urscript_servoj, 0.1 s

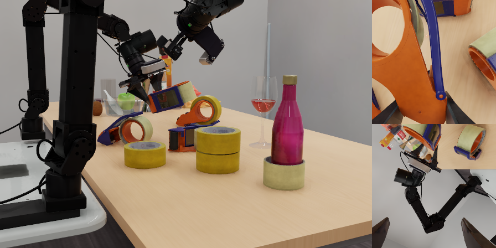R joints 13 93 94 -64 -65 71, 305 -75 302, -5 93 -37, -70 -30 -65, 87. L joints -8 88 67 -42 22 69, 354 193 126, 32 -42 -85, -94 -21 -26, 44. Camera -103 -1048 288, 41 89 -18, 91 -42 0
servoj([0.2260, 1.6244, 1.6337, -1.1225, -1.1362, 1.2413]) # right
rq_move(2) # right
servoj([-0.1388, 1.5426, 1.1647, -0.7413, 0.3826, 1.2120]) # left
rq_move(126) # left

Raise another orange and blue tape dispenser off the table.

rq_move(1) # right
servoj([-0.1813, 1.3881, 1.0145, -0.5507, 0.4533, 1.2274]) # left
rq_move(255) # left
